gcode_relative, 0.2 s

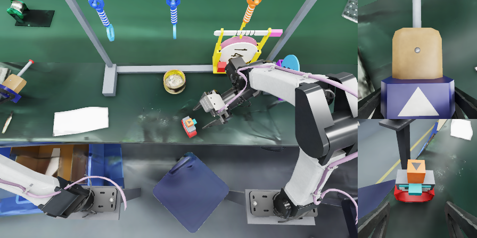R 265 -58 69, -38 78 -49, 88 47 6, 65. L 335 616 94, 35 -21 -91, -38 -92 6, 68. Camera 55 3 715, 30 2 -95, 2 -100 -2

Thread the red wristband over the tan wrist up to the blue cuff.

T1 G91 G1 X6.0 Y-5.3 Z36.8 A3.2 B-6.0 C-0.3 S60.7
T2 G91 G1 X-16.2 Y-41.4 Z15.7 A-2.5 B1.7 C-2.9 S27.9
